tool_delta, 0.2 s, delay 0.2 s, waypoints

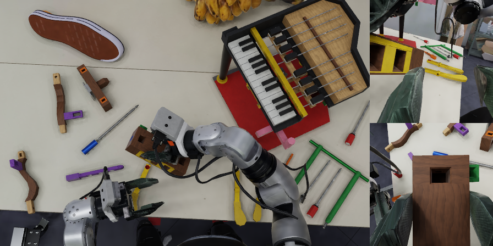R -77 789 206, -82 57 9, 30 28 91, 50. L -59 806 104, 96 -8 26, 24 -20 -95, 47. Camera 933, 0 95 31, 100 0 0

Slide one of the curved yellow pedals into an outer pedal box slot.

R471539510489469480458 L498498497494484535499
